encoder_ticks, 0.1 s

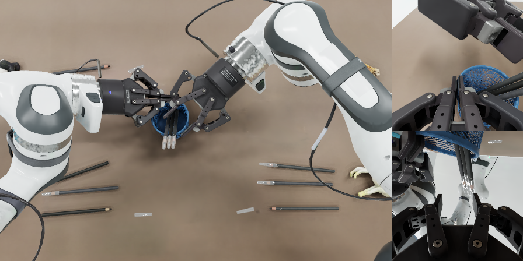R joints 0 59 31 -61 47 84 52, 539 47 166, -65 73 -20, -70 -68 -22, 50. L joints -10 24 -11 -110 -78 125 126, 606 67 103, 6 -88 -47, -100 -7 0, 6. Camera 437 13 883, 12 -1 -99, -1 -100 1
2051,2717,2396,1349,2584,3005,2641,50,1939,2325,1927,794,1163,3472,3481,6

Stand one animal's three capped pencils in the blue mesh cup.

2047,2708,2399,1337,2588,3009,2642,50,1939,2325,1927,794,1163,3472,3481,0
